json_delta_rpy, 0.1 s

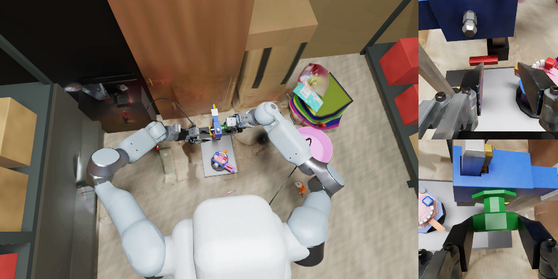R 539 -82 282, 20 51 -84, 97 4 25, 42. L 512 11 241, 4 -84 -54, -100 -1 -5, 34. Camera 51 38 1493, 34 -2 -94, -11 -99 -1

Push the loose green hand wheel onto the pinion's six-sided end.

{"right": {"grip": 0.27}, "left": {"position": {"x": -0.3, "y": 1.1, "z": -0.2}}}
